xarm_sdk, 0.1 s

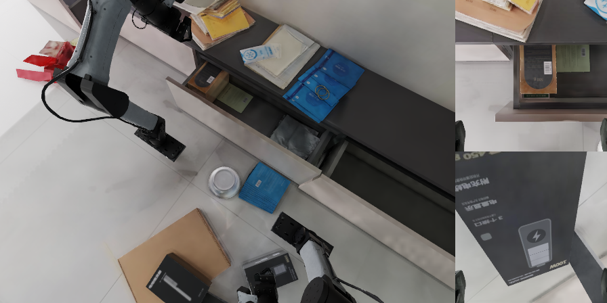R -193 -322 116, 44 -6 -90, 66 70 28, 97. L 268 370 461, 48 0 -88, 1 -100 0, 98. Camera -103 -79 959, 26 18 -95, 57 -82 0
right.set_servo_cartesian([-192.6, -321.9, 116.2, 162.7, 20.0, 130.4])
right.set_gripper_position(838)
left.set_servo_cartesian([268.5, 370.4, 460.8, 179.8, -28.4, 0.7])
left.set_gripper_position(850)

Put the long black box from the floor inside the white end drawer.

right.set_servo_cartesian([-200.4, -319.4, 109.6, 163.3, 19.2, 133.5])
right.set_gripper_position(843)
left.set_servo_cartesian([268.5, 370.4, 461.1, 179.8, -28.5, 0.7])
